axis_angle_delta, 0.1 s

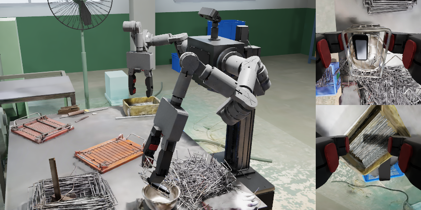R 299 -430 139, -1 0 -100, 70 -72 -1, 106. L 581 587 161, 34 -1 -94, -8 -100 -2, 65. Camera 949 1676 859, -32 -88 -34, -94 34 0

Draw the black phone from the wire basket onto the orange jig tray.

right position: 0.0 0.0 0.0; rotation: -0.10 -0.58 -0.81 0.1
left position: 0.0 -0.1 3.1; rotation: -0.29 0.50 -0.82 0.2; gripper: 5.4
